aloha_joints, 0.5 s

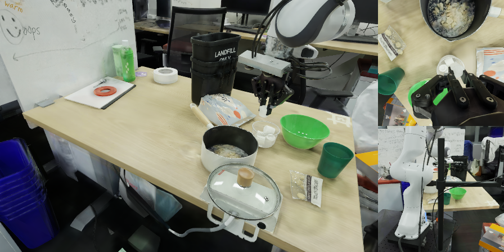R joints -9 20 3 -120 -1 140 86, 581 -59 140, 0 1 -100, 100 -3 0, 22. Camera 255 516 465, 65 -53 -54, -62 -79 4
[-0.151, 0.353, 0.050, -2.094, -0.018, 2.446, 1.494, 0.25]

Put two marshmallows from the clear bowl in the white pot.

[-0.018, 0.358, 0.075, -2.087, -0.047, 2.439, 1.692, 0.26]
